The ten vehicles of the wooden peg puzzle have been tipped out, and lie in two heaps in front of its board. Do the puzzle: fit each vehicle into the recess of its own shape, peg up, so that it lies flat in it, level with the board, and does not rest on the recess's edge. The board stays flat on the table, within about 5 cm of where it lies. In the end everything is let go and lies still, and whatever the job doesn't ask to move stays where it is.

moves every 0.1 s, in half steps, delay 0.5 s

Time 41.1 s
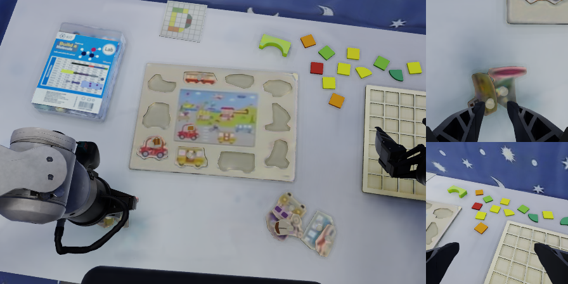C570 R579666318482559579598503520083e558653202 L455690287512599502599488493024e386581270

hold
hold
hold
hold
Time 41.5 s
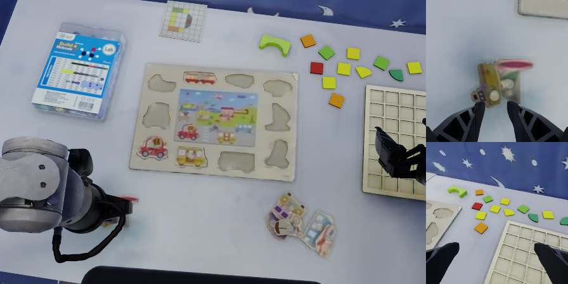C570 R579666318482559579598503520083e558653202 L454690284512599502599488499024e384583266

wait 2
L501510508502498500500
L502520518504498501500
L502522514
L501518506
L500512502
L500508504
L502506504
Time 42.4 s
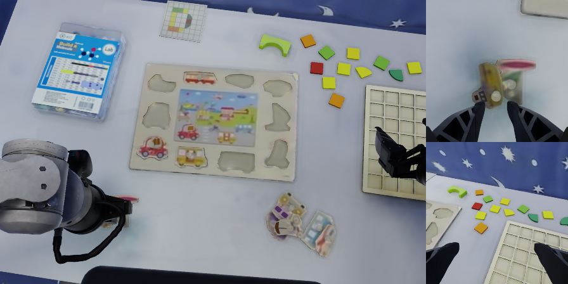C570 R579666318482559579598503520083e558653202 L454692285512599503599488500024e384583267

L502504502
L500502502500500498476
L500502502500500498476
L498502502500500500490
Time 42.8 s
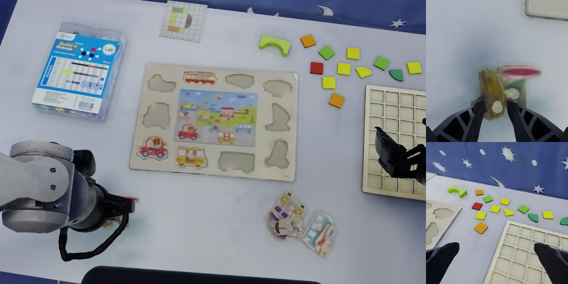C570 R579666318482559579598503520083e558653202 L454695286511599504599489500024e386583271

L500502502500500500491
L500502502500500500491
L498502502500500500491
L498494500
